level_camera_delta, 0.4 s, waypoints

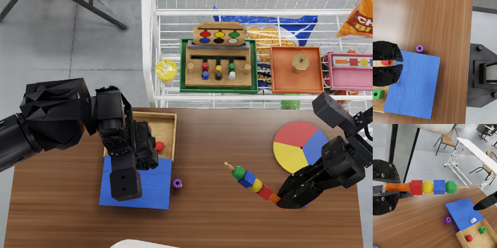R 188 857 119, -67 62 -40, 14 64 75, 16. L -82 932 203, 17 98 -12, -98 15 -11, 7. Camera 1070, 0 95 31, 100 0 0

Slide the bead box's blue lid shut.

R500500500499500500484 L478516500522511512498
